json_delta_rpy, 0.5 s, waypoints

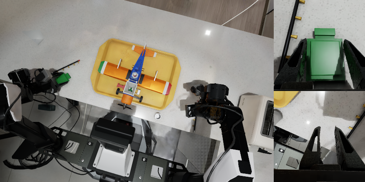R 326 -267 94, 0 17 -99, 39 -91 -16, 20. L 294 367 12, 61 -53 -59, -62 -78 5, 51. Camera 275 -35 810, 8 3 -100, 29 -96 -1

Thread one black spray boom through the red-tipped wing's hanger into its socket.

{"right": {"position": {"x": -20.2, "y": -66.6, "z": -59.1}, "rotation": {"roll": -18.3, "pitch": 12.2, "yaw": -15.4}, "grip": 0.19}, "left": {"position": {"x": -2.8, "y": 1.9, "z": -4.9}, "rotation": {"roll": 0.1, "pitch": 1.5, "yaw": 0.9}, "grip": 0.10}}
